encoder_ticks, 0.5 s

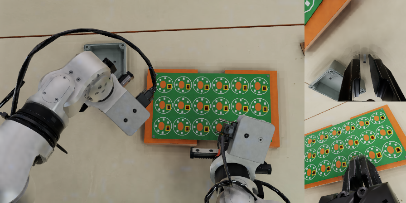R joints -15 -9 17 -34 59 63 -66, 286 -80 46, 77 -2 -64, -3 -100 0, 1. L joints -81 38 -84 44 5 -18 -69, 343 122 13, 1 -1 -100, -74 68 -2, 14. Camera 163 -12 690, 26 9 -96, 1 -100 -8
1874,1941,2239,1666,2718,2768,1300,1,1129,2476,1093,2548,2106,1847,1268,14

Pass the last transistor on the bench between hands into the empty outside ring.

1881,1932,2254,1677,2696,2746,1322,0,1131,2475,1093,2548,2107,1847,1269,14
